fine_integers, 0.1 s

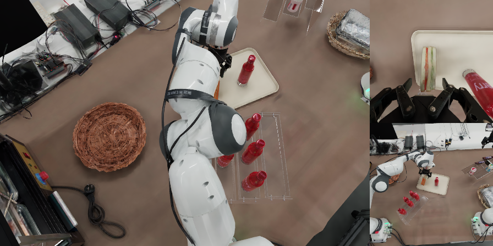R 501 -467 100, -17 24 -96, -29 -94 -18, 84. Camera 147 10 1018, 28 -26 -92, -66 -75 0
50091,-46741,9976,-28833,3984,3018,8403

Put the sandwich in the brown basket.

49782,-46716,8558,-29041,3781,2759,8409
